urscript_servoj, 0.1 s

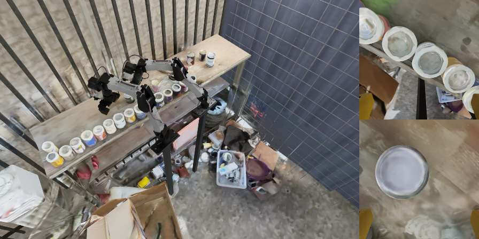R joints 36 131 124 -61 2 4, 437 100 712, 33 21 -92, 52 -85 0, 94. L joints 23 104 110 -87 0 0, 330 351 803, 14 6 -99, 40 -92 0, 93. Camera -551 646 1816, 40 -42 -81, -72 -69 0
servoj([0.6295, 2.2810, 2.1689, -1.0623, 0.0375, 0.0713]) # right
rq_move(1) # right
servoj([0.4056, 1.8190, 1.9191, -1.5220, 0.0063, 0.0021]) # left
rq_move(2) # left

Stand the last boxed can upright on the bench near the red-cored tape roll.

servoj([0.6645, 2.3077, 2.1799, -1.0407, 0.0575, 0.1191]) # right
rq_move(0) # right
rq_move(1) # left
